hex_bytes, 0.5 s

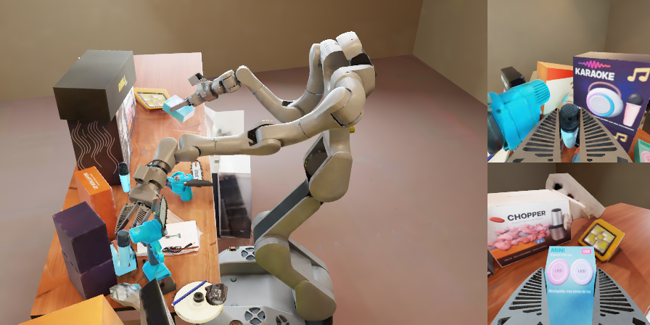R -305 1097 2077, -73 55 40, 49 1 87, 91. L -365 1042 1139, -33 32 -89, -94 1 35, 34. Base. Camera 1228, 0 56 83, 100 0 0

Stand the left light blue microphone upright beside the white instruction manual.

7D357673596B8856F56BD9B07EA5B366D7FD855CDA800800800
